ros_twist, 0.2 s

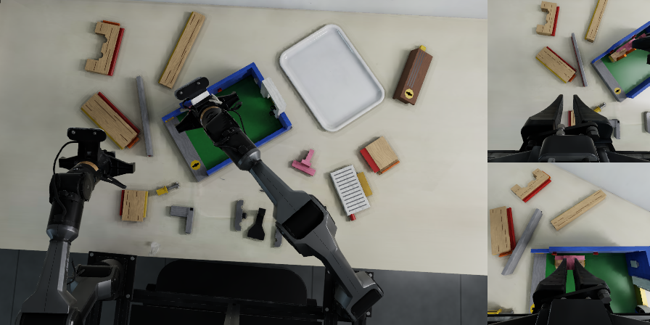R 436 102 103, 44 31 -85, 56 -83 -1, 12. L 283 305 164, 42 -2 -91, -1 -100 1, 20. Camera 127 -26 1315, 14 1 -99, 7 -100 0

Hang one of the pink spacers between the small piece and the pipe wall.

right_twist: {linear: {x: 0.002, y: 0.000, z: -0.010}, angular: {x: 0.01, y: 0.00, z: 0.00}}
right_gripper: {position: 0.000}
left_twist: {linear: {x: 0.002, y: -0.003, z: -0.002}, angular: {x: 0.00, y: 0.00, z: 0.03}}
left_gripper: {position: 0.021}
